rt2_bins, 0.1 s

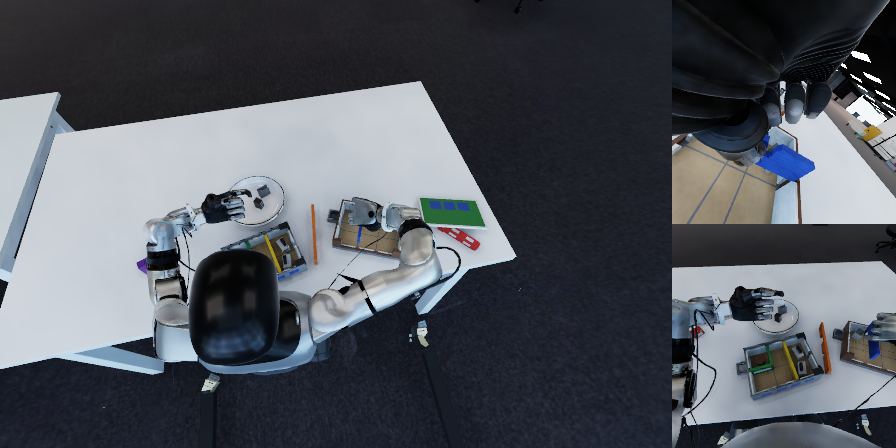R 299 -256 71, 45 -17 -88, -31 -95 3, 7, tips -9 -87 129, -10 -106 128, 0 -81 80, 14 -82 76, 29 -85 72. L 311 35 216, -22 -83 51, 64 -52 -57, 29, tips -7 72 134, -10 114 132, 0 80 80, 14 84 74, 31 84 74. Camera -142 -125 831, 50 -6 -87, -14 -99 0

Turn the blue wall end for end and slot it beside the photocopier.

0 128 128 125 128 128 128 255 128 128 128 128 128 128 128 128 128 128 128 128 128 128 128 128 128 128 128 128 128 156 128 128 128 128 128 128 128 128 128 128 128 128 128 128 128
